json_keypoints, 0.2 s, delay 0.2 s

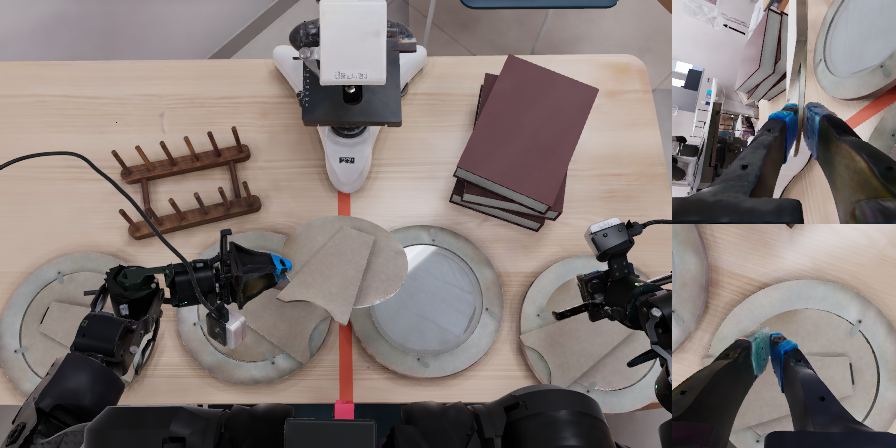R 235 -334 118, 45 14 -88, 30 -95 0, 0. L 249 76 160, 21 -95 -23, -46 11 -88, 3. Camera 7 3 998, 34 1 -94, -2 -100 -1
{"right": {"points": [181.2, -351.5, 223.6, 231.7, -324.9, 117.5, 237.7, -343.9, 117.5]}, "left": {"points": [224.1, 189.4, 187.7, 244.1, 76.9, 149.5, 254.8, 74.2, 170.0]}}

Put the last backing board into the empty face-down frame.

{"left": {"points": [244.8, 133.2, 167.2, 245.9, 20.7, 124.4, 251.0, 15.4, 143.0]}}
